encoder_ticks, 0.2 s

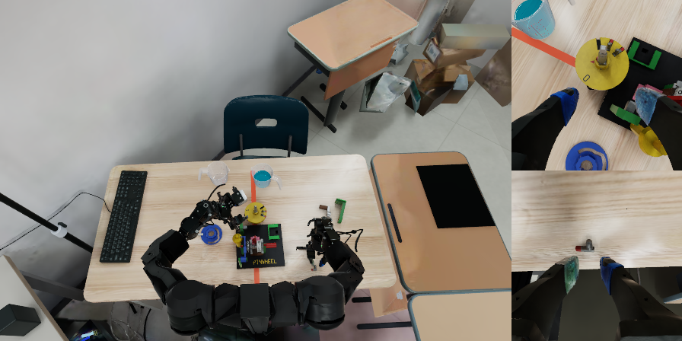R joints 31 32 -48 49 58 -12 -86, 184 -234 28, -46 4 -89, -8 -100 0, 21. L joints -50 -35 67 74 -52 -28 36, 364 43 156, 29 -58 -76, -90 -45 0, 55. Camera -87 -10 1242, 50 0 -87, -3 -100 -2
2396,2411,1500,2602,2711,1917,1066,21,1482,1649,2805,2892,1457,1731,2459,55

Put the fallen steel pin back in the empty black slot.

2399,2406,1497,2588,2708,1918,1072,20,1482,1649,2805,2892,1457,1731,2459,56
